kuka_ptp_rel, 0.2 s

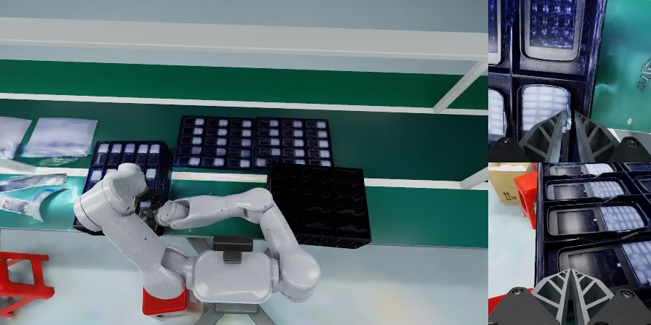R joints -19 -109 -7 -78 87 37 -21, 231 404 166, 9 72 -69, 99 -13 0, 0. L joints 118 64 -66 -109 -148 34 -9, 309 393 172, 0 0 -100, 13 -99 0, 11. Camera -80 -26 1338, 46 1 -89, 3 -100 1

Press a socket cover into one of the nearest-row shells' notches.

L: PTP_REL {A1 -0.22, A2 0.08, A3 -0.01, A4 -0.33, A5 -0.12, A6 -0.05, A7 0.18}
L: GRIP(17.5)
